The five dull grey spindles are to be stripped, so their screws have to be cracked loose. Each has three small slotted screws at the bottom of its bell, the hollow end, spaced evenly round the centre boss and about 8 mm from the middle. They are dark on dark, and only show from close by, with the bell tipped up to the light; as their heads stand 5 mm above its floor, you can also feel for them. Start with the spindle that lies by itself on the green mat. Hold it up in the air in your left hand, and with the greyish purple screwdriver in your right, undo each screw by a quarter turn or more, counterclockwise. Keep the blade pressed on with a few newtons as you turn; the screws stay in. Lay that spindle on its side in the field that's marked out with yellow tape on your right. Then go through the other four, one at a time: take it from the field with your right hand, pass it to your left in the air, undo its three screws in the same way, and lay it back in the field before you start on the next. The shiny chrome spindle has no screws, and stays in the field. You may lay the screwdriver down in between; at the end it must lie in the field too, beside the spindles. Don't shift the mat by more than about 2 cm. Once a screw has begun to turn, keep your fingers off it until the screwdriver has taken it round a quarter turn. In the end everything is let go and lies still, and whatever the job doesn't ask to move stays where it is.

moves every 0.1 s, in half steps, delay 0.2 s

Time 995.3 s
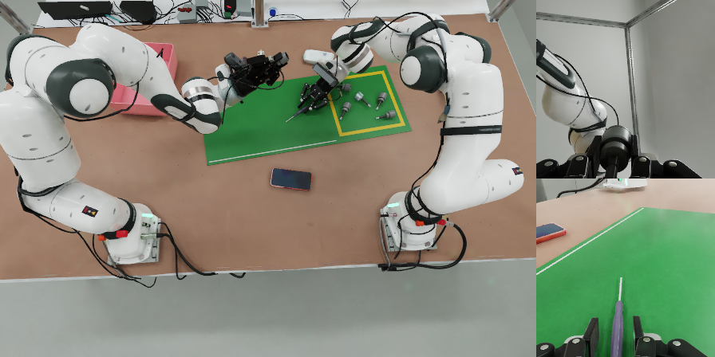C572 R540752410432542441436503576035e617637372 L516663400582446517447416490030e399609338

R498506500504504504500
R498506500506504504500
R498506500506504504500
R498506500506504504500
R498506498504504502500
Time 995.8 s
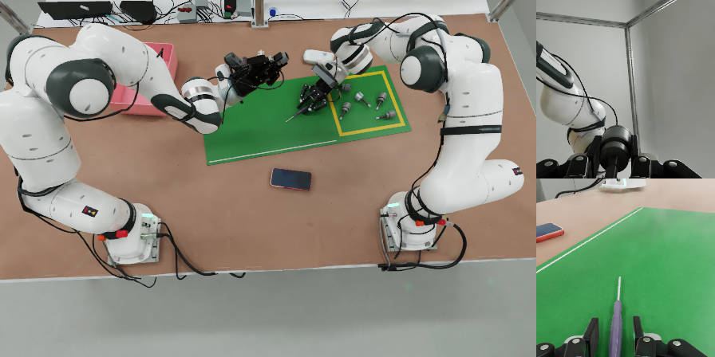C572 R540753410431542441436503577035e617638372 L516663400582446517447416490030e399609338

R498506496
R498504496
R498504496
R498504496
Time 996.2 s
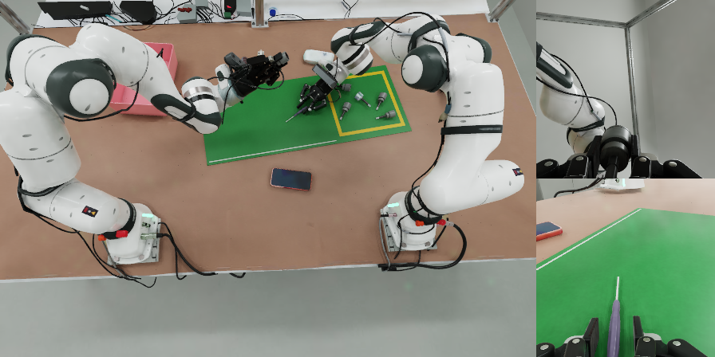C572 R540753410430541442437501577035e618638373 L516663400582446517447416490030e399609338

R500504496
R500504496502502498466
R498504496502502498466
R500504496502502498467
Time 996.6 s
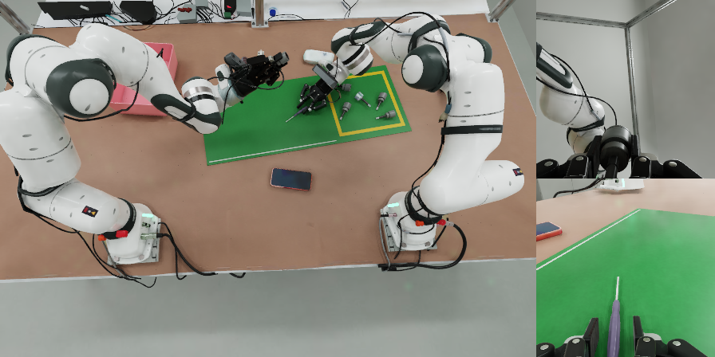C572 R540753410430541442437501577033e618638373 L516663400582446517447416490030e399609338

R502506494500500498484
R502506494500500498490
R502506494500500498490
R502506494500500498490
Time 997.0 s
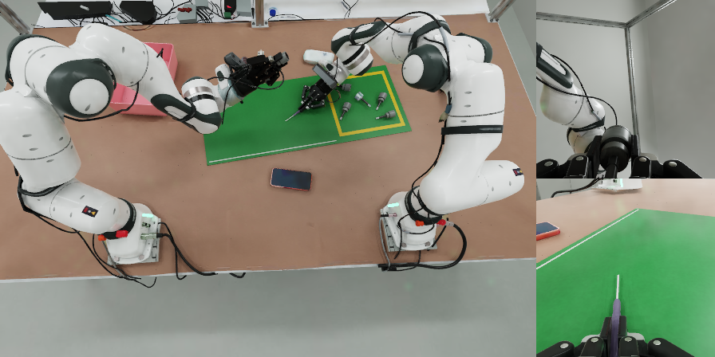C572 R539753411429541443437500578010e618638373 L516663400582446517447416490030e399609338

R502506494
R502506494
R502506494
R502506494
R502506494
R502506494
R502506494
R502506494
R502506494
R502506494
R502506494
R502506494
R506476496 L500500500514490503490
R508446498 L500500500528482505490
R512416502 L500500500538474508490
R512416502 L502500500530480507490
R514400499498502496490 L502498502532478507490
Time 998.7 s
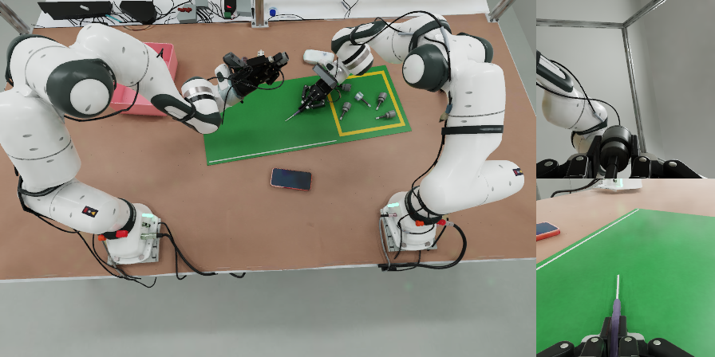C572 R539752411429542443437500578010e618636372 L515663400582446517449417480030e400609338

R516390495494504492490 L500498502536476507490
R518382491493504488490 L500496502542472508490
R516402489492504490490 L500496502532478505490
R519400487493506486490 L500496500532478507490
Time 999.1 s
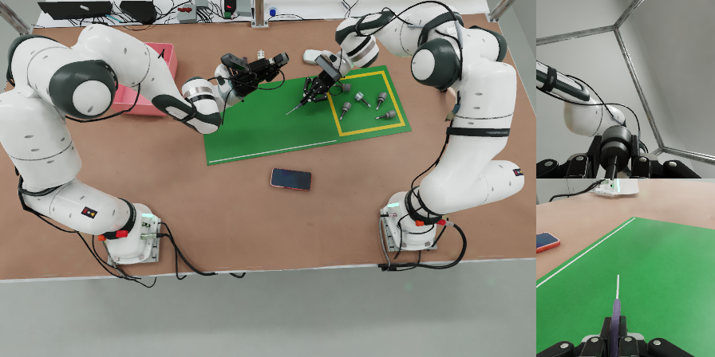C572 R540741413429544445439499579010e619629369 L516663400582446516456420459030e401609338

R521398483491510480490 L500496500534476507490
R523392483491512476490 L500496500540472510490
R519408483493510478490 L500496500532478507490
R519406483495510476490 L500496500532476507490
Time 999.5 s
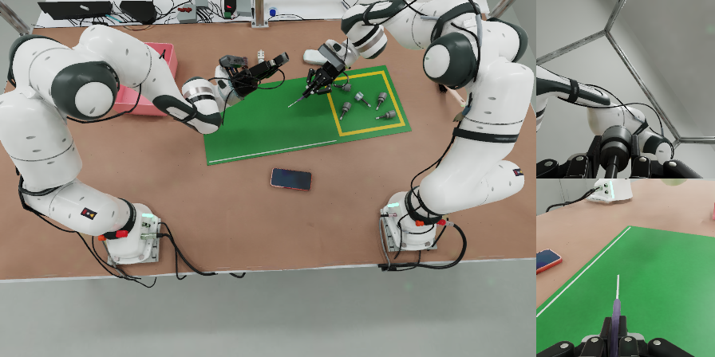C572 R541729413429547448442504582010e621619363 L516663400582446516464428440030e401609337

R519406483493510474490e509430432 L498496500536474507490
R521402483493510470490e511430428 L498496500540472508490
R519420485495508476490 L498496500532478507490
R517414485497510476490 L498496500518486505490
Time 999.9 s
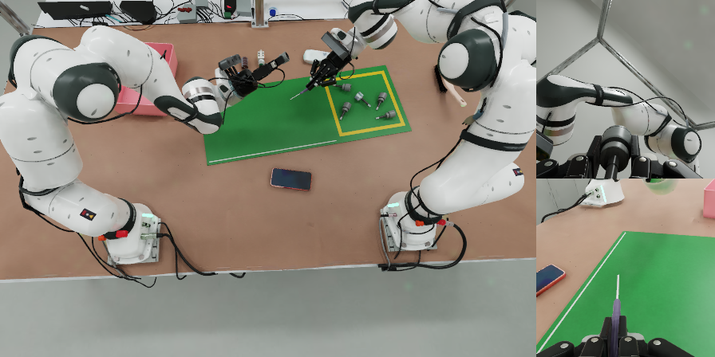C572 R543716413430552451449511585010e622610355 L516663400582445516475440424030e402609337

R519410485495510474490 L498496500508494502490
R521402485495512472490 L498496500
R517418487495508476490
R515412485495510476490
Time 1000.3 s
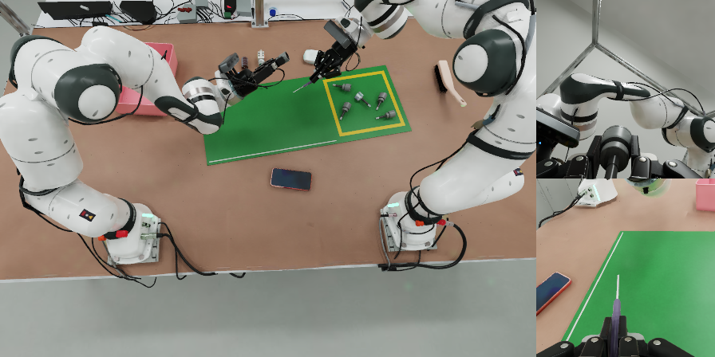C572 R545705413433558454455517588010e624603348 L516663400582445516482448417030e403609336

R517408483493510474490
R521400483493512472490
R519416483493508476490
R521408483495510476490
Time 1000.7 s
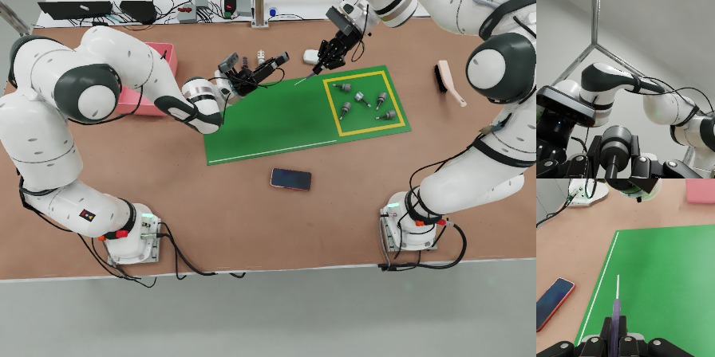C572 R546694413436564458463522590010e625598340 L516662400582445516482448416030e403608336

R521404485493510474490
R523396487493512472490 L498504498
R518412489493508478490 L498504498
R518406491493510478490 L498504498
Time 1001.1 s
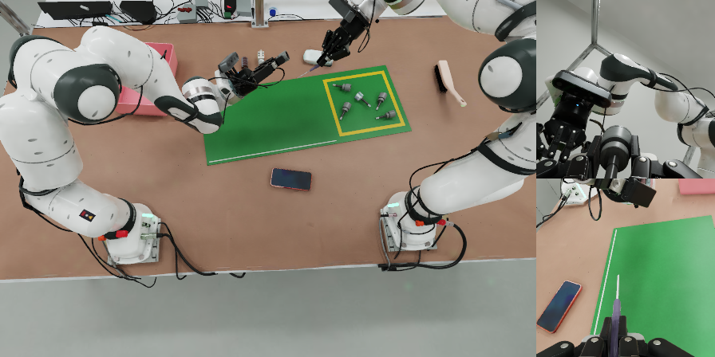C572 R548681412441570461472528592010e626594333 L516662400582445516482449416030e403608336

R518404493493510474490
R520394495493512472490
R516410495495510476490
R508406492495512474490
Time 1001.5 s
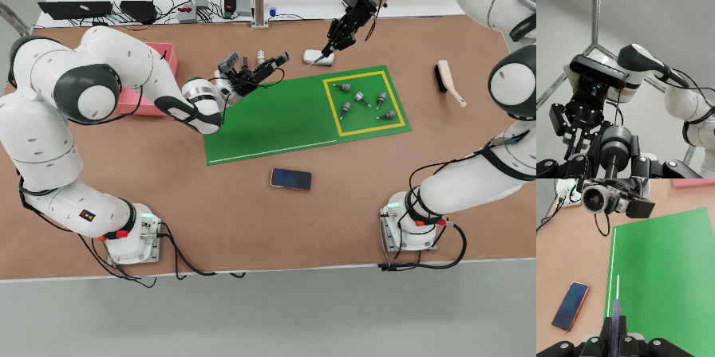C572 R549671412444574462479531593010e627592328 L516663400582445516482448416030e403608336

R502404490493512472490
R500410490493512472490
R484422489495508478490
R472438489497504486490
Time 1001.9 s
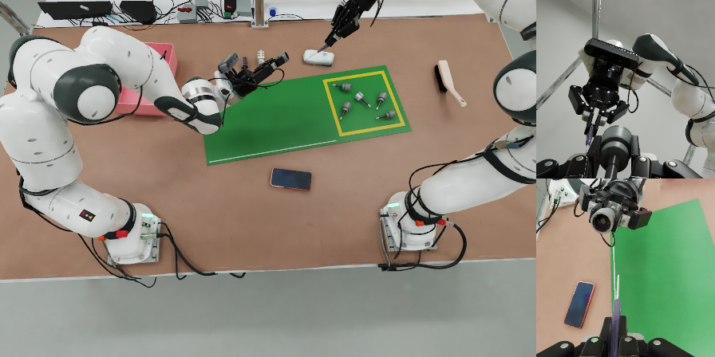C572 R549660411450579465488534593010e627591325 L516663400582446516482448416030e403608336

R467456487497502488490
R467468487496502490490
R470476491496500490490
R480480497496500492490
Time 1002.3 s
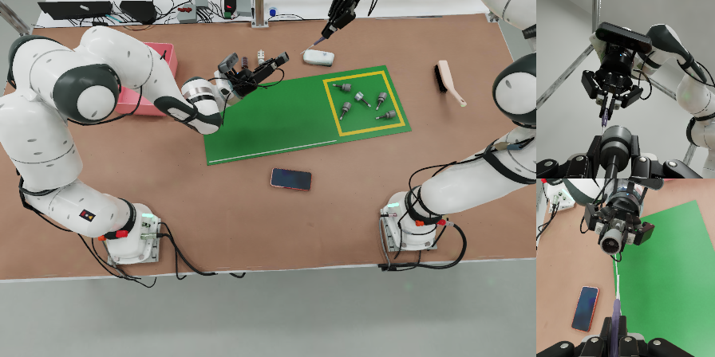C572 R544652409452581465492535593010e626591325 L516663400582446516482448416030e403608336

R484484501496500492490
R486484503496502492490
R484484503496502492490
R482482503498502492490
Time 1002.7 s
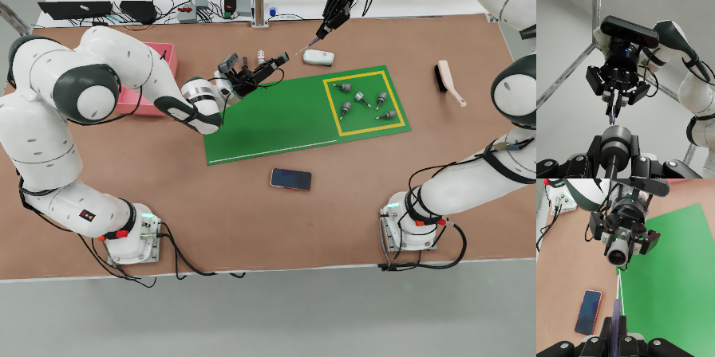C572 R540651408452581465491535593010e625591325 L516663400582446516483448416030e403608336

R480482501498502492490
R480482503498502492490
R484484505498502492490
R490486508498502492490
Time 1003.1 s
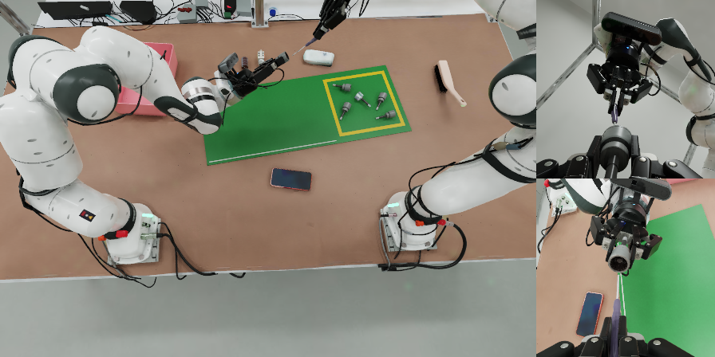C572 R538650407453581464491536593010e625591326 L516663400582446516483448416030e403608336

R496486510498502492490
R498488510498502492490
R500486508498502492490
R500488506
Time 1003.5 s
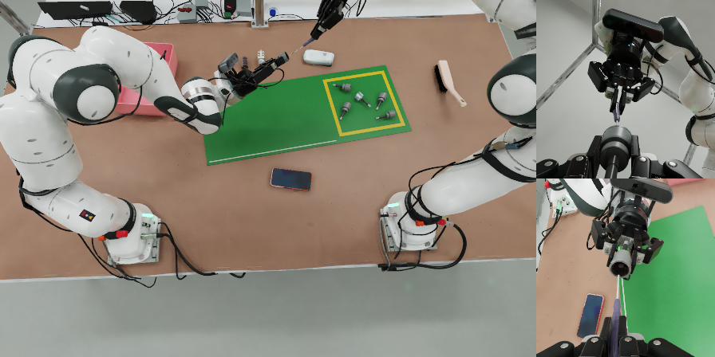C572 R536650407453581464492536593010e624591326 L516663400582446516483448416030e403608336

R502488502
R504492502
R504496500
hold
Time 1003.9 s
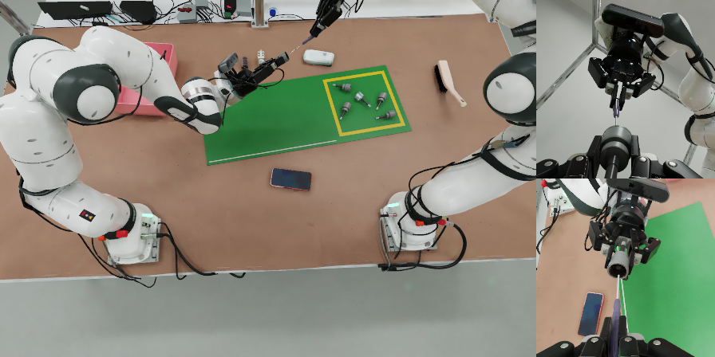C572 R536649408455582464494537593010e623592328 L516663400582446516483448416030e403608336

hold
hold
hold
R494500494
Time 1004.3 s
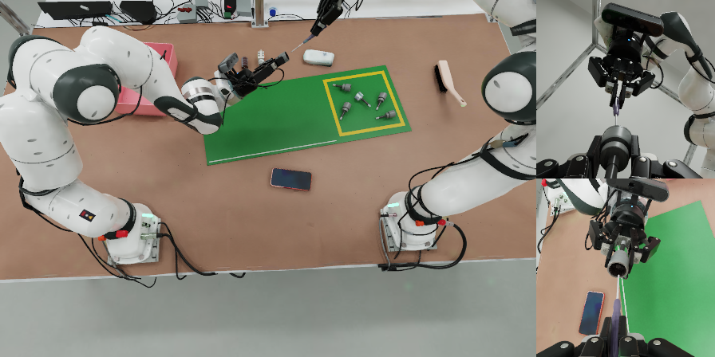C572 R536648408455582464494537593010e623592328 L516663400582446516483448416030e403608336

R490500492
R486502491
R484506493
R486506495498502502490
R486508497
R488508496
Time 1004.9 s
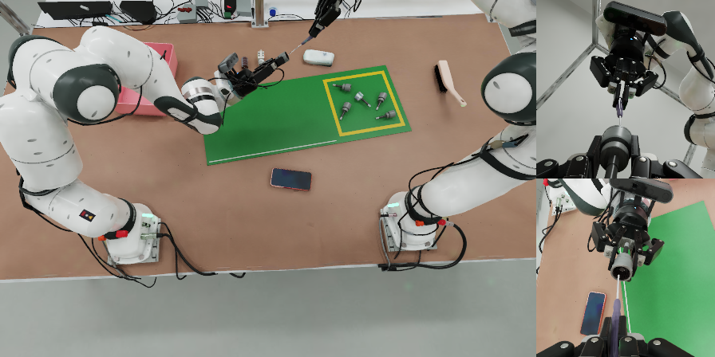C572 R535649406456582463493538592010e623592328 L516663400582446516483448416030e403608336

R488506494
R490504492
R490504490
R490504490
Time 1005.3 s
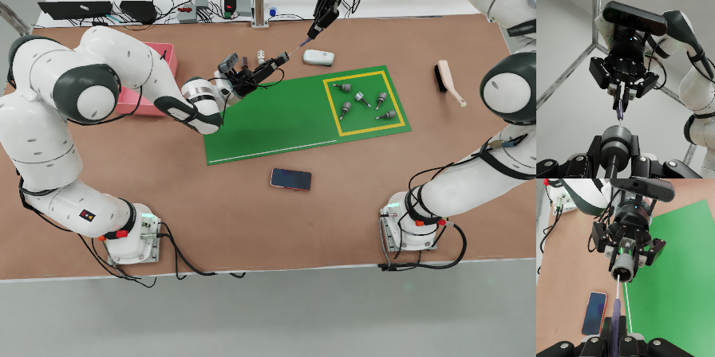C572 R534649406456582462493539592010e622592328 L516663400582446516483448416030e403608336

R492506490
R492506492
R492508492
R492508494
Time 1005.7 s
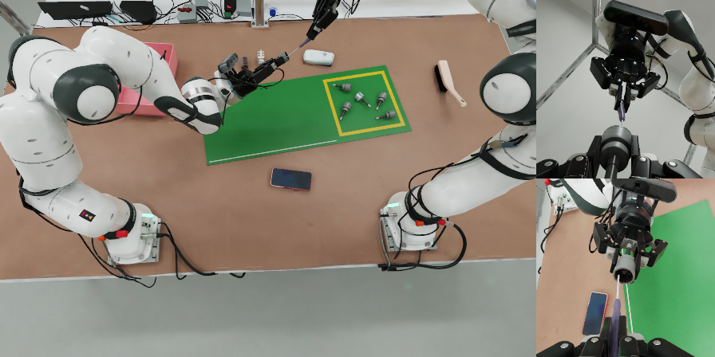C572 R533649405457582462493539592010e622592328 L516663400582446516483448416030e403608336

R492508494
R492506494
R494504494
R494504494
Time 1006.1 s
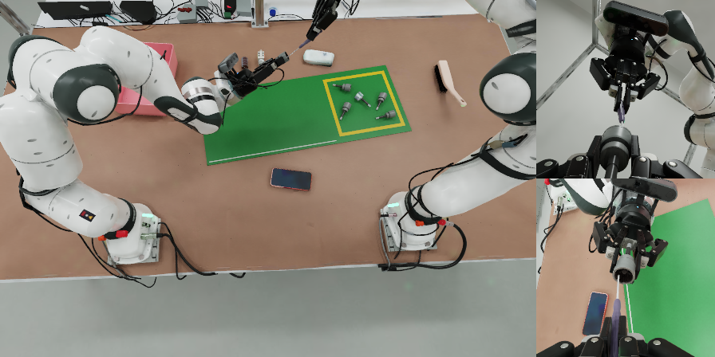C572 R533650405457582462493539592010e622592328 L516663400582446516483448416030e403608336

R494504494
R496502492
R498498492
R500494492
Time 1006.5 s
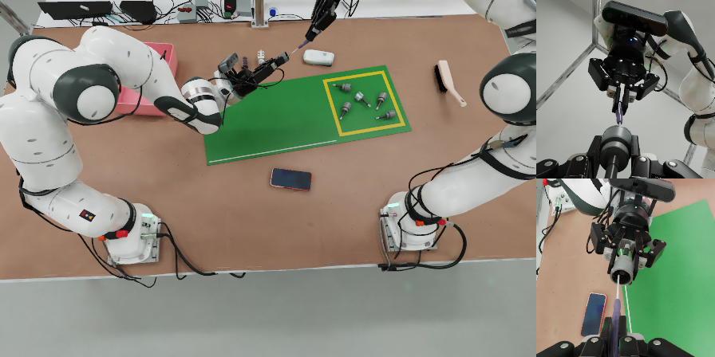C572 R533651405456582463493538592010e622592328 L516663400582446516483448416030e403608336

R500492492
R500494496
hold
hold
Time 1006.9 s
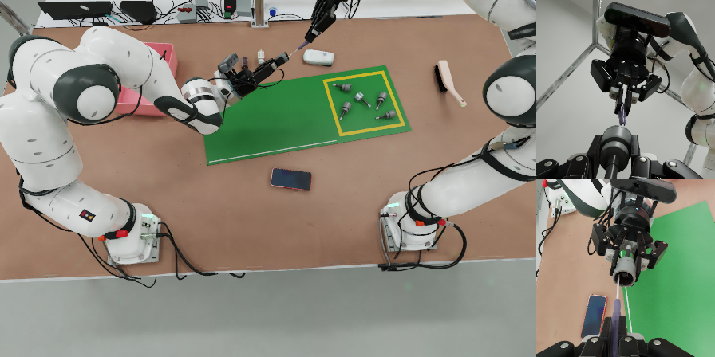C572 R532651404455582463494538592010e623592327 L516663400582446516483448416030e403608336

R500502504
hold
hold
hold
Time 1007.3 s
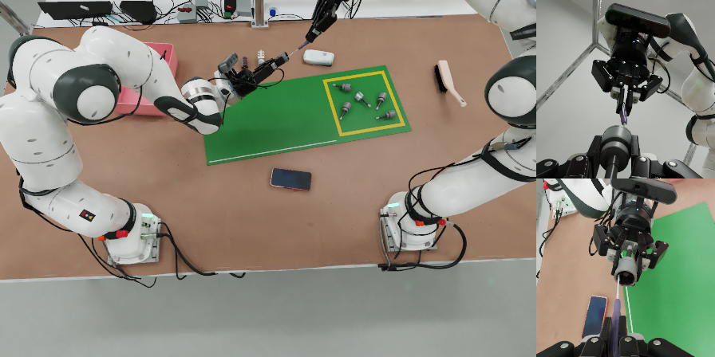C572 R533650404455581463494538592010e623592326 L516663400582446517483448416030e403608336

hold
hold
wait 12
R498498502
R498500502
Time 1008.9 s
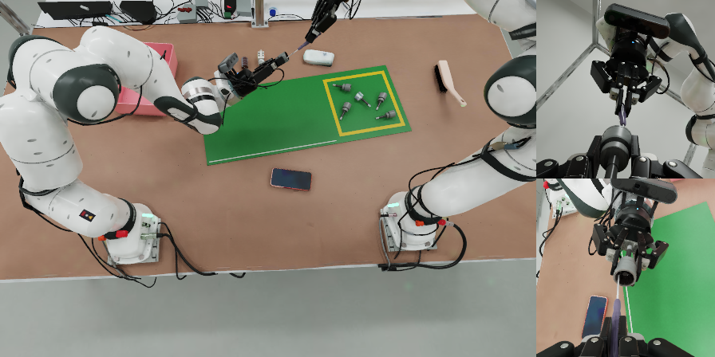C572 R532651404455581463494538592010e623592326 L516663400582446516483448416030e403608336

R496502502
R496504502
R496506500
R496506500
R496504500
R496504498
R496504498
R496502498
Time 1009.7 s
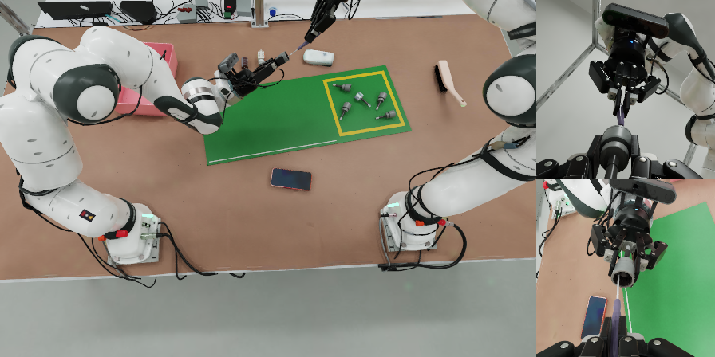C572 R532652405455581463494538592010e623592327 L516663400582446517483448416030e403608336

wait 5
R498502498
R496504496
R494504496
R494506496
R494506496
R492506496
R492506496
R492508496
R492508496
R492508496
R492506496
R492506496
R494506496
R494506496
R494506496
R494506496
R504498498
R514492499
R520488501
R526484501
R524480501
R520478503
R516480501
R512484501 L498502504
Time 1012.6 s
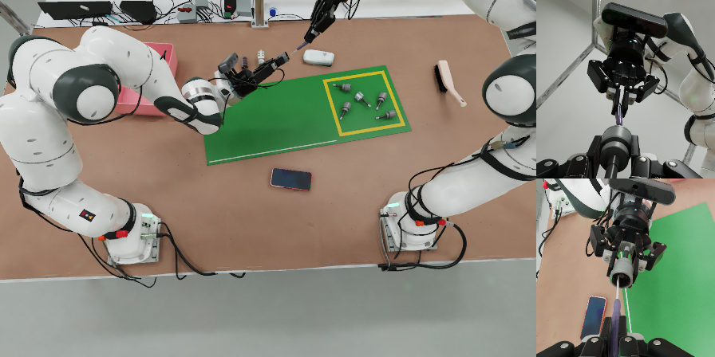C572 R532651405455581463493538592010e622592327 L516662399582445516482448416030e403608336

R510488500 L498504504
R506492500 L498504504
R506492498498500500490 L498504504
R506494498 L498504504
R506494498 L498504504
R504496498 L498504504
R504496498 L498504504
R504498498 L498504504
R504498498 L498504502
R504496498
R504496498
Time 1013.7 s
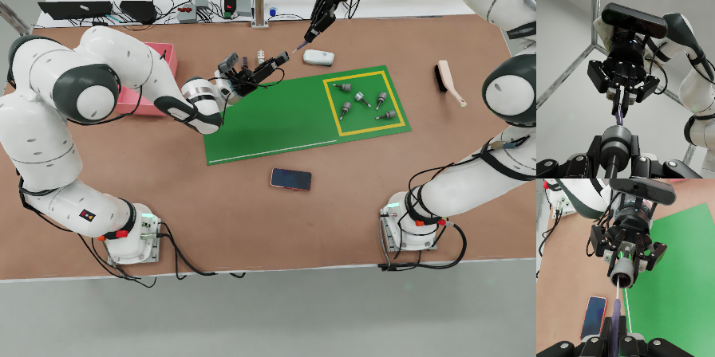C572 R532651405455581463493538592010e622592327 L516662400582445516482448416030e403608336

R504494496
R504494496
R504494498
R506494498
R506494498
R506496500
R506498502
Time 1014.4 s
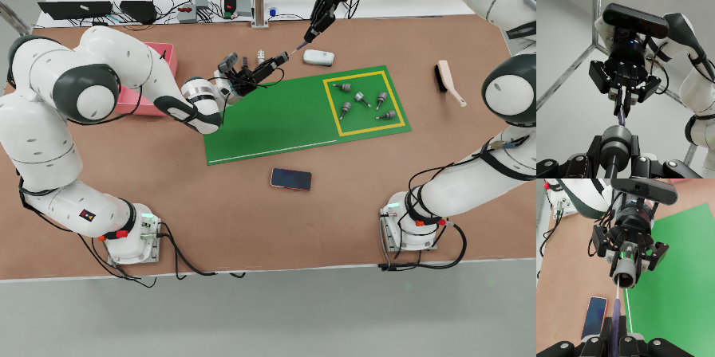C572 R532651404455581462493539592010e622592327 L515662400582446517483448416030e402608336

R506498502
R504500502
R504500502
hold
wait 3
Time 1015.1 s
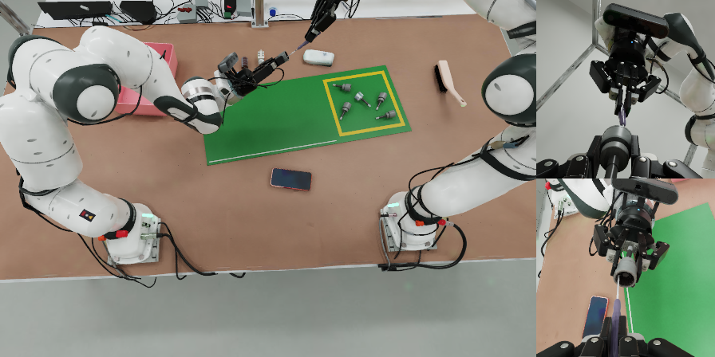C572 R532651405455581462493539592010e622592327 L516663400582446517483448416030e402608336

R500500500
R498500502
hold
R498502502
R496504502
R496504500
R496506500
R494506500
R494508500
R494508500
R494508500
R494508500
R494508500
R494506500
R494506502
R496504502
R498502504
R498500504
hold
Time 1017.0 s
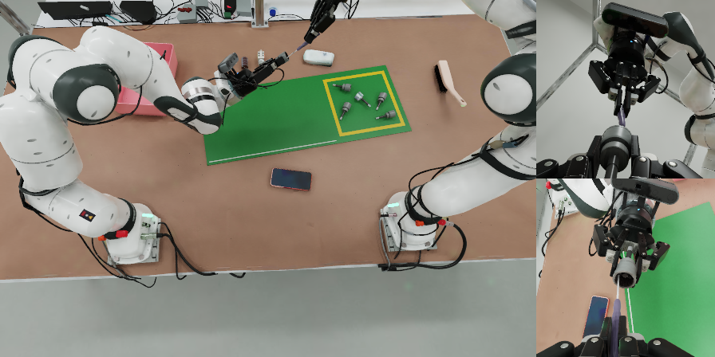C572 R532652404455581462493539592010e622592328 L516663400582446517483448416030e403608336

hold
hold
hold
hold
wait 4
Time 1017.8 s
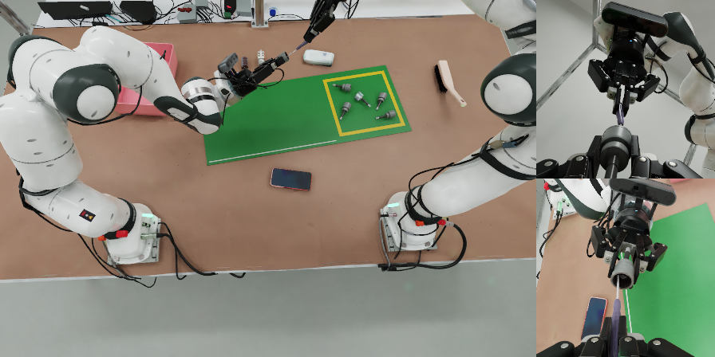C572 R531652405454581463493539592010e622592328 L515663400582446517483448416030e403608336

R506498498
R512494501
R516488501
R520484501
R518482501
R516482501
R514486499
R514488497
R512492495
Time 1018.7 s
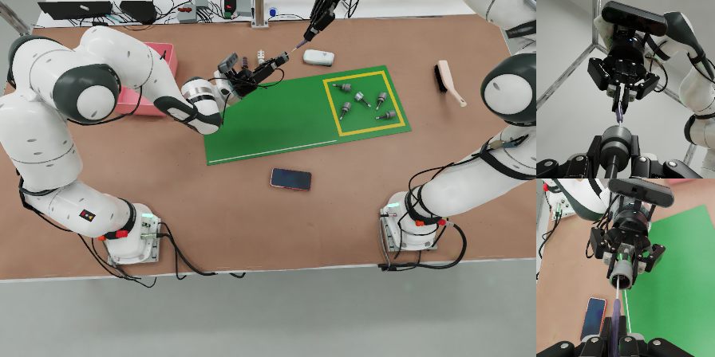C572 R531650406454581463494538592010e622592328 L516663400582446516482448416030e403608336

R510494494
R510494492
R510496492
R508496492
R508498492
R508498492
R506500492
R506500492
R506500492
R508500492
R508500492
R508500492
R508500492
R506500494
R506500496
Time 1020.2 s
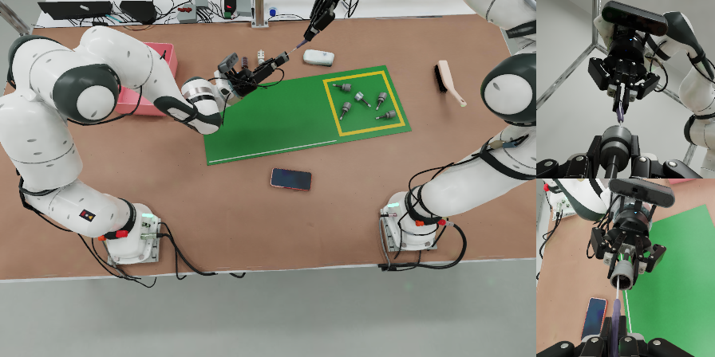C572 R531650405454581463494539592010e622592328 L516663400582446516482448416030e403608336

R506500498
R506500500
R506500500
R504500500
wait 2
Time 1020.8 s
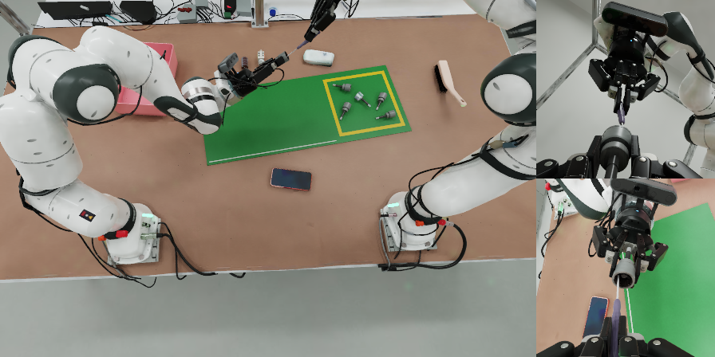C572 R532651405455581462493539592010e622592328 L516663400582446516482448416030e403608336

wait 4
R502500498
R502502496
R500504496
R500506498
R498506500
R496506502
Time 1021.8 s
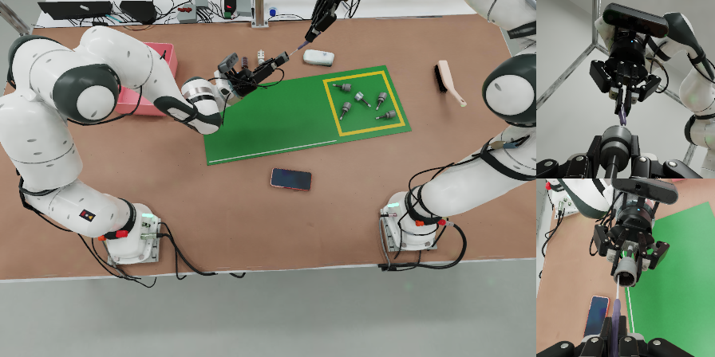C572 R532651404455581462494540592010e623592327 L516663400582446516482448416030e403608336

R496506502
R496508502
R494508502
R492508502
R494506502
R494506504
R494504504
R494504504
R494504504
R494502504
R494502502
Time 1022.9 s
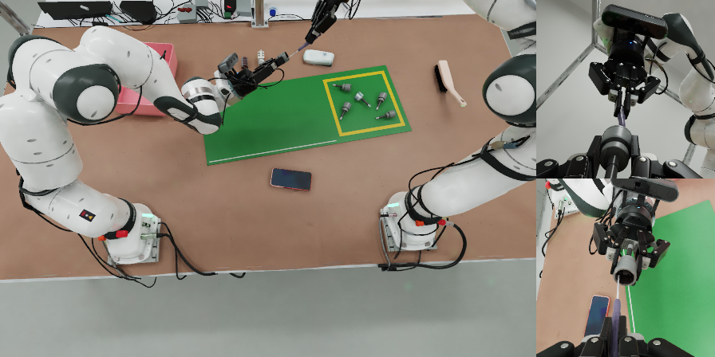C572 R533652404455581462494540591010e623592327 L516663400582446516482448416030e403608336

R496500502
hold
hold
R504496502
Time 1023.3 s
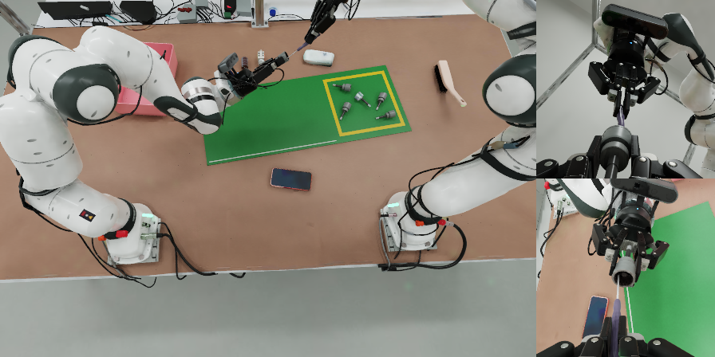C572 R532652404455581462493539592010e623592327 L515663400582446516482448416030e402608336

R508494502
R512488502
R516484505
R514482505
R512482502
R510486502
R508490502
R506492502
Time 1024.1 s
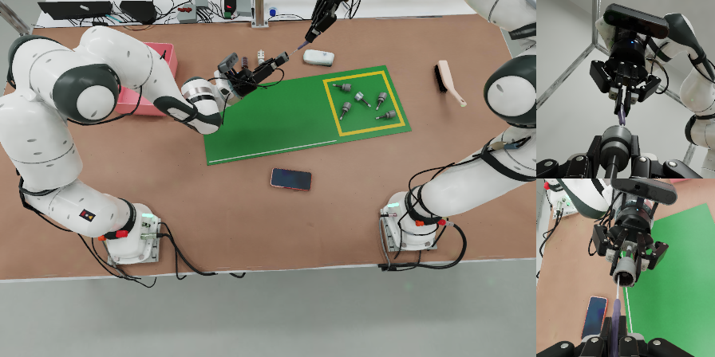C572 R532651404454581463493538592010e623592327 L515663400582446516482448416030e402608336

R504494502
R504494502
R502496500
hold
R502498500
R500498500
R500500500
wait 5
R500502502
R500504502
R498504502
R498504502
R498504502
R496504502
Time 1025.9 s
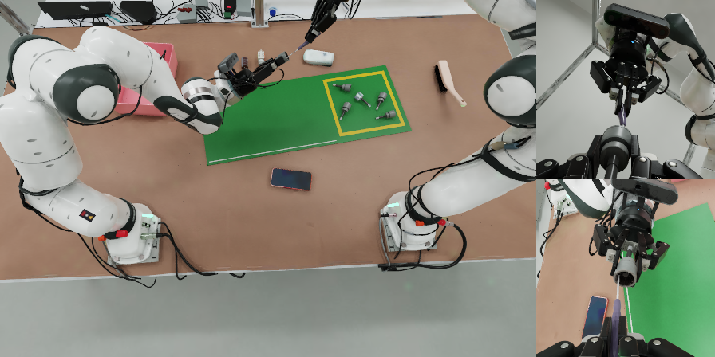C572 R532651404455581463493539592010e623592327 L515663400582446516482448416030e402608336

R496504502
R494504502
R494502502
R494502502
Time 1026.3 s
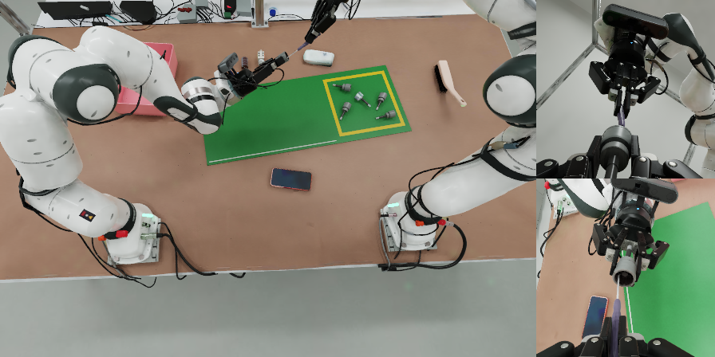C572 R532652404455581462493539592010e623592327 L515663400582446516482448416030e402608336

R496500502
R496500502
R496500502
R496500502
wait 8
R504496502
R508492502
R512488502
R516484505
R516484503
R514486501
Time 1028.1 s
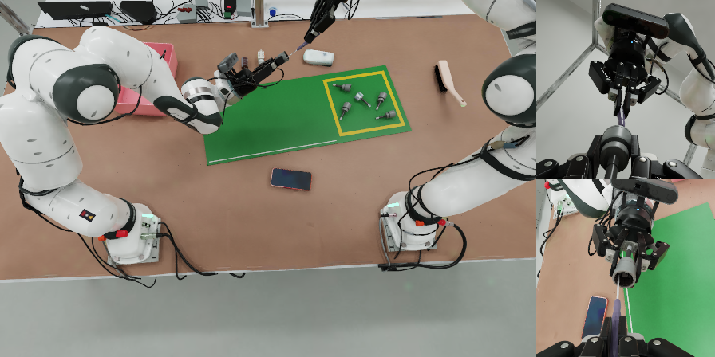C572 R532651405455581463493538592010e622592327 L515663400582446516482448416030e402608336

R514490499
R514494497
R512496497
R510498496
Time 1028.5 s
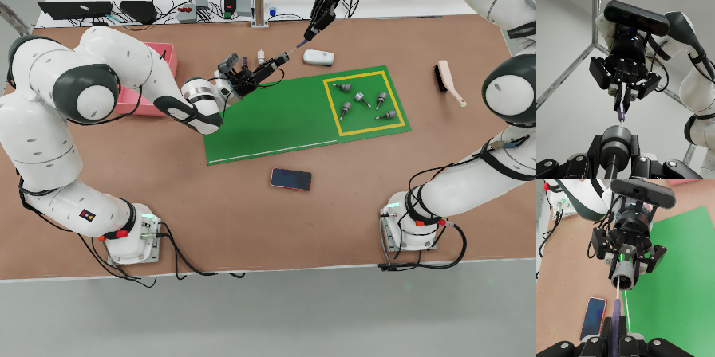C572 R531650405454581463493538592010e622592327 L516663400582446516482448416030e402608336

R510500496
R510500494
R510500494
R510500494
R510500496
R510502496
R510500496
R510500496
R510498496
R510498496
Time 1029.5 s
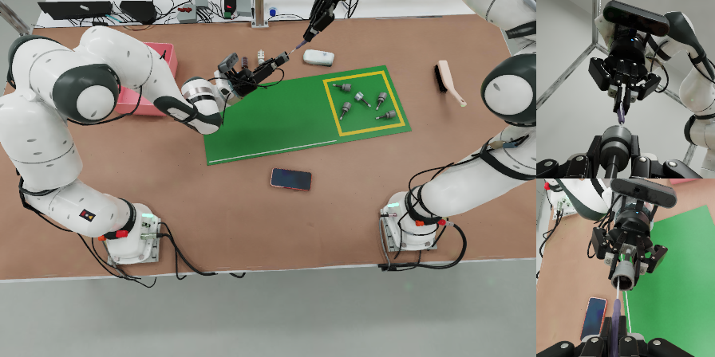C572 R531651405454581463493538592010e622592328 L516663400582446516482448416030e402608336

R510498496
R510498496
R510498496
R508498498
R506498498
R504498498
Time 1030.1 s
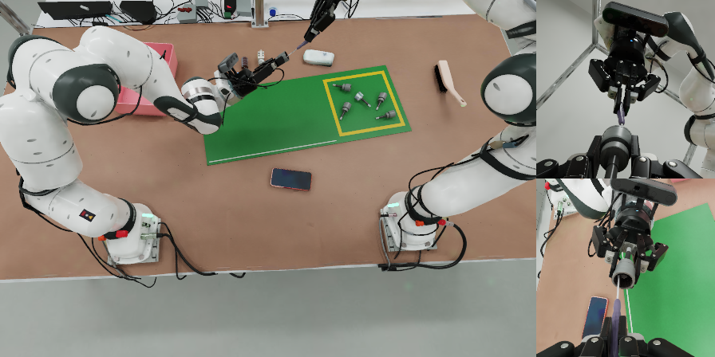C572 R532651405455581462493539592010e622592328 L516663400582446516482448416030e402608336

R502498498
R502498498
R502498498
R502498496
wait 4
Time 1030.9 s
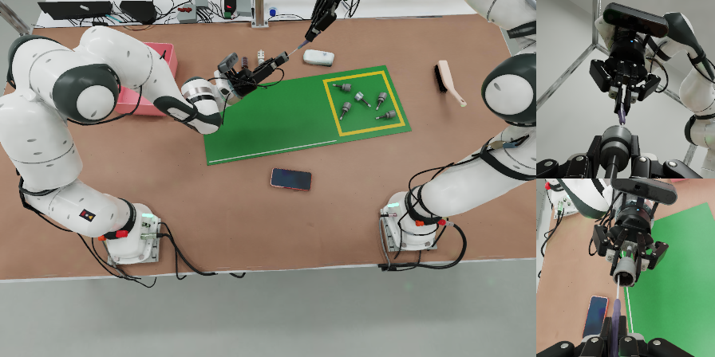C572 R532650405455581462493539592010e622592327 L515663400582446517483448416030e402608336

hold
hold
hold
hold
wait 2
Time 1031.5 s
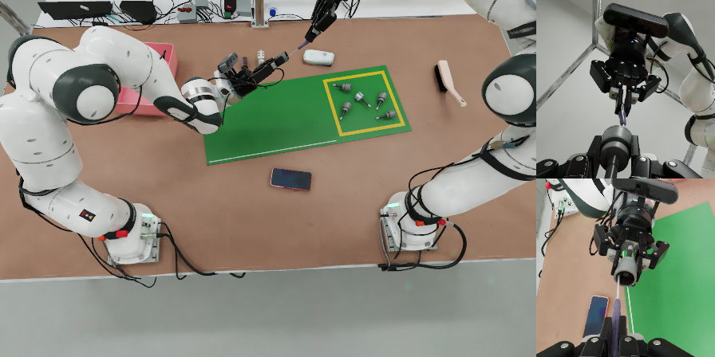C572 R532651404455581462493539592010e623592327 L515663400582446517483448416030e402608336

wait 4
R498500504
R496502504
R496502504
R496504504
R496504504
R494506504
R494506504
R494506504
R494506504
R494506504
